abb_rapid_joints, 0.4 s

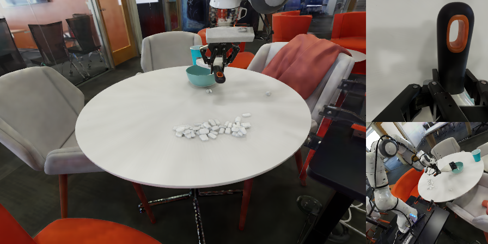R joints -16 32 17 -123 -52 157 92, 585 35 130, 17 -13 -98, 74 68 3, 37. Camera 184 625 371, 60 -58 -55, -73 -68 -7
MoveAbsJ [-15.7,32.4,17.4,-123.0,-52.0,156.7,92.2], vmax, fine, tool0;
g_MoveTo 36.7;

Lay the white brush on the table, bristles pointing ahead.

MoveAbsJ [-13.8,36.6,21.4,-115.3,-49.4,151.5,81.5], vmax, fine, tool0;
g_MoveTo 0.1;
